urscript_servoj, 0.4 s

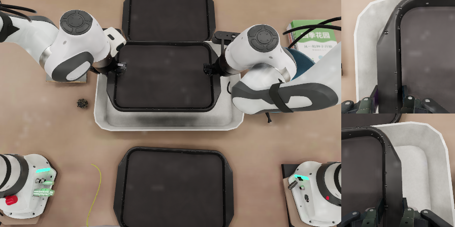R joints 72 11 -27 -144 -3 167 50, 390 -162 102, 24 10 -96, 1 -100 -10, 34. L joints -74 7 34 -146 5 156 -46, 378 235 105, 13 2 -99, 3 -100 -2, 39. Camera 1 3 860, 28 1 -96, 2 -100 0
servoj([1.2483, 0.1837, -0.4749, -2.5046, -0.0553, 2.9184, 0.8661]) # right
rq_move(155) # right
servoj([-1.2900, 0.1151, 0.5874, -2.5484, 0.0913, 2.7209, -0.7992]) # left
rq_move(142) # left

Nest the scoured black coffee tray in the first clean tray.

servoj([1.1361, 0.2179, -0.4503, -2.3698, 0.0596, 2.8277, 0.6753]) # right
rq_move(255) # right
servoj([-1.2191, 0.2009, 0.5785, -2.3920, -0.0418, 2.6732, -0.6131]) # left
rq_move(254) # left
